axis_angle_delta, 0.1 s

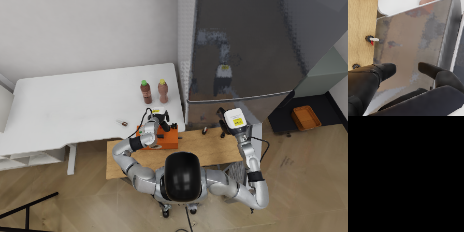R 326 -220 262, 57 36 -74, 72 21 66, 37, tips -19 98 189, -20 148 198, -18 101 111, -37 101 107, -57 105 101. L 346 51 152, -6 -48 -87, 99 6 -10, 34, tips 10 97 191, 12 147 196, 12 102 112, 31 108 109, 50 113 101. Camera -112 24 1120, 46 -1 -89, -3 -100 -1

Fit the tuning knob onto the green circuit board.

right position: 0.9 2.5 -1.8; rotation: -0.87 0.00 0.49 10.9; gripper: 4.5; thumb: 0.0 0.1 0.0; index: 0.0 -0.1 0.0; middle: 0.0 0.0 0.0; ring: 0.0 0.0 0.0
left position: 0.0 0.3 1.9; rotation: -0.04 -0.82 0.57 2.0; gripper: 4.1; thumb: 0.0 0.0 0.0; index: 0.0 0.0 0.0; middle: 0.0 0.0 0.0
